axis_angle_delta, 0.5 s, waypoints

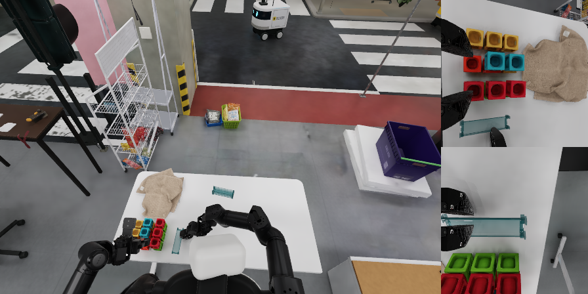R 356 222 20, -9 61 -78, 1 79 61, 14. L 279 398 176, 50 0 -87, -1 -100 0, 52. Camera -74 -26 1335, 66 4 -75, 8 -100 1

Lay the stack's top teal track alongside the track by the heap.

right position: 5.1 -5.7 4.2; rotation: -0.01 0.08 -1.00 11.1; gripper: 2.2
left position: 0.0 0.0 0.0; gripper: 5.2
